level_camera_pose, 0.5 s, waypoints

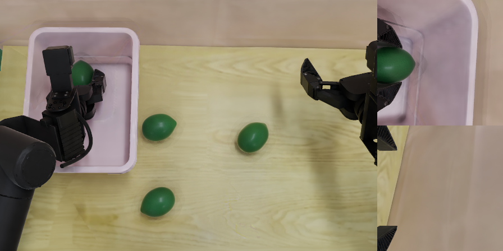R 266 781 311, -15 60 78, 98 -1 20, 108. L -227 939 317, -6 75 65, 100 1 9, 56. Camera 971, 0 98 22, 100 0 0
R566695328485560578598499520108 L443735329494575565600501509056

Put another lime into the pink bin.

L445730325494574567600500508066
